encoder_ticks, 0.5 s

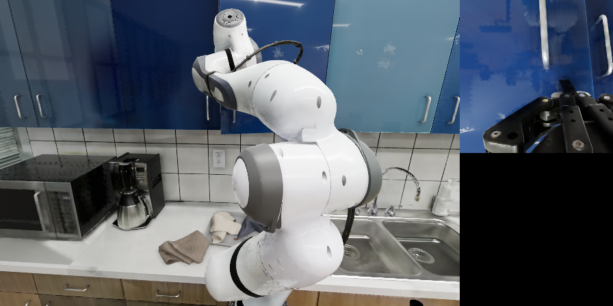R joints 20 -41 -2 -116 -19 134 16, 473 101 757, 86 6 -50, -7 100 -1, 0. Camera -463 37 781, 95 6 -29, 7 -100 0
2278,1583,2023,723,1837,3570,2229,0

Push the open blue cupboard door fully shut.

2238,1737,2044,846,1810,3590,2284,0
